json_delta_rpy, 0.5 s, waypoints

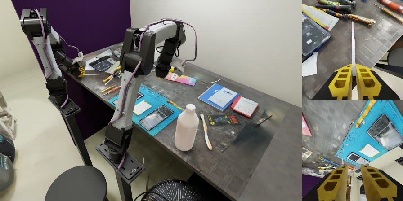R 372 -103 158, -8 24 -97, -82 -57 -8, 27. L 199 372 32, 48 -40 -78, -68 -74 -4, 6. Camera -199 -588 621, 56 53 -64, 69 -72 1

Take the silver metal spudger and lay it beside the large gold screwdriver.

{"right": {"position": {"x": -0.1, "y": 0.1, "z": 0.0}, "rotation": {"roll": 0.0, "pitch": 0.1, "yaw": 0.0}, "grip": 0.30}, "left": {"position": {"x": -8.0, "y": -10.9, "z": -18.4}, "rotation": {"roll": -3.1, "pitch": 1.1, "yaw": 0.0}, "grip": 0.02}}
